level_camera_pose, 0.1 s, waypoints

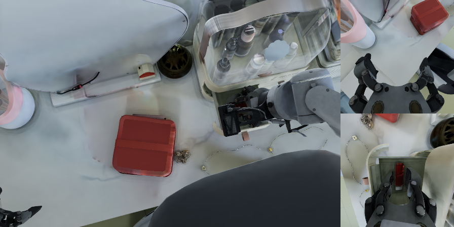R 164 945 201, -50 86 7, -22 -21 95, 31. L -340 868 2, 42 64 64, 83 0 -55, 119. Camera 1022, 0 98 20, 100 0 0
R541736300450586507478479595031 L415717251542564564583500445119

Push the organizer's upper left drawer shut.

R542724299449586508477477595030 L415717251542564564583500445120
